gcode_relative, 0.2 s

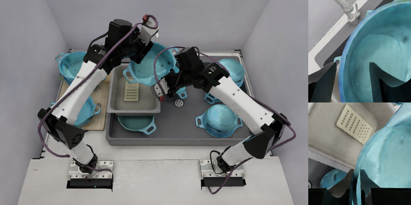R 281 -10 306, 15 75 -64, 65 41 64, 9. L 402 68 383, 73 -50 -46, -66 -69 -30, 46. Camera -190 30 975, 50 -2 -87, -1 -100 2

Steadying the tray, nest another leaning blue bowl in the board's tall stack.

T1 G91 G1 X0.3 Y0.3 Z0.4 A0.1 B-0.1 C0.0 S0.0
T2 G91 G1 X0.7 Y0.0 Z-0.2 A-0.1 B-0.1 C-0.1 S46.3
